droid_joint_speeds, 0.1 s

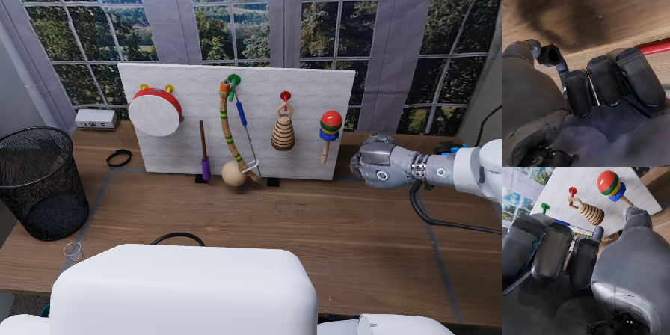R joints -79 -63 51 -135 -116 54 -44, 466 -298 381, 94 -9 -32, -8 -100 5, 36, tips -47 -145 227, -43 -189 227, -17 -149 123, 4 -150 118, 19 -160 112. L joints 73 32 34 -122 51 10 -10, 350 -72 27, -2 -49 -87, 100 -7 2, 20, tips -66 145 222, -67 176 223, -34 144 125, -13 145 122, 3 152 114. Camera -144 -37 954, 71 0 -71, 0 -100 0

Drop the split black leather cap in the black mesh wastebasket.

[0.00, 0.00, 0.00, 0.00, 0.00, 0.00, 0.00, 0.60, 0.000, 0.000, 0.000, 0.000, 0.000, 0.000, 0.000, 0.000, 0.000, 0.000, 0.000, 0.000, 0.000, 0.000, 0.000, 0.25, 0.20, -0.43, -0.67, -0.13, 0.36, -0.31, 1.00, 0.000, 0.000, 0.000, 0.000, 0.000, 0.000, 0.000, 0.000, 0.000, 0.000, 0.000, 0.000, 0.000, 0.000, 0.000]
